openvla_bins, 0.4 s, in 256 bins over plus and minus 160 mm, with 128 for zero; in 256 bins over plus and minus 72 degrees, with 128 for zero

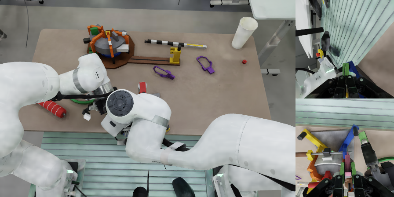R -70 70 932, -1 18 98, -100 9 -2, 12. L -117 135 1027, 36 89 29, -32 -18 93, 0. Camera 1036, 1 -44 -90

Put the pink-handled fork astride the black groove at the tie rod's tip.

129 129 131 128 126 129 0 128 128 128 128 128 128 1
